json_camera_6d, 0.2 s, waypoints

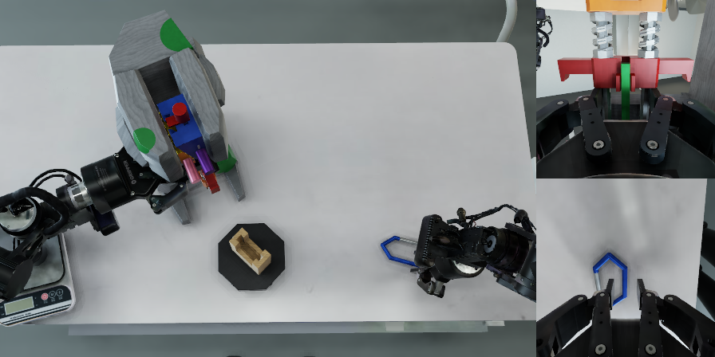R 290 162 1144, -25 21 95, -26 93 -27, 32. L -108 -47 893, 91 -40 14, -42 -87 26, 54. Camera 1183, 0 -28 -96
{"right": {"position": [0.290, 0.162, 1.144], "rotation": [0.934, 0.311, 0.175, -0.258, 0.927, -0.272], "gripper": 0.032}, "left": {"position": [-0.108, -0.047, 0.893], "rotation": [-0.024, 0.293, 0.956, -0.420, -0.870, 0.257], "gripper": 0.054}}

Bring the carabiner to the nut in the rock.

{"right": {"position": [0.286, 0.163, 1.154], "rotation": [0.933, 0.312, 0.179, -0.258, 0.927, -0.272], "gripper": 0.033}, "left": {"position": [-0.108, -0.047, 0.893], "rotation": [-0.023, 0.293, 0.956, -0.419, -0.871, 0.257], "gripper": 0.013}}
